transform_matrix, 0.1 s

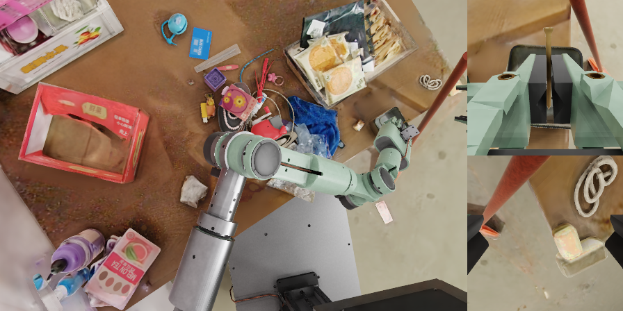R 396 -453 79, 27 -1 -96, 96 -2 27, 75. L 359 -258 87, 32 -62 -72, -89 -45 0, 3. Camera 352 299 960, 1 -10 -100, -17 -98 9
right matrix: 0.019 0.963 0.268 0.396 1.000 -0.017 -0.009 -0.453 -0.004 0.268 -0.963 0.079; gripper: 0.075
left matrix: 0.321 -0.893 0.316 0.359 -0.640 -0.451 -0.623 -0.258 0.698 -0.002 -0.716 0.087; gripper: 0.003

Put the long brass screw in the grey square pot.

right matrix: 0.021 0.963 0.268 0.396 1.000 -0.019 -0.010 -0.453 -0.005 0.268 -0.963 0.079
left matrix: 0.325 -0.889 0.322 0.358 -0.636 -0.457 -0.622 -0.259 0.701 -0.003 -0.714 0.075; gripper: 0.000
